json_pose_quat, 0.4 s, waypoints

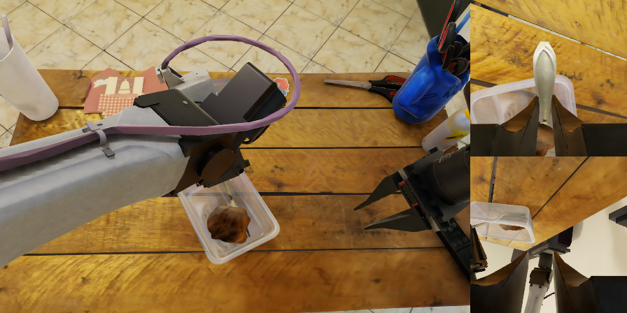R 183 -202 124, -2 41 -91, -91 -38 -15, 25. L 286 5 67, 49 2 -87, 31 -94 16, 13. Camera 67 1 563, 43 -4 -90, -4 -100 3
{"right": {"position": [0.183, -0.202, 0.124], "rotation": [0.170, -0.823, 0.528, 0.119], "gripper": 0.025}, "left": {"position": [0.286, 0.005, 0.067], "rotation": [0.036, 0.951, 0.172, 0.253], "gripper": 0.013}}

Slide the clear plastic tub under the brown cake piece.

{"right": {"rotation": [0.169, -0.823, 0.529, 0.119], "gripper": 0.026}, "left": {"position": [0.298, -0.001, 0.070], "rotation": [-0.016, 0.940, 0.214, 0.265], "gripper": 0.000}}
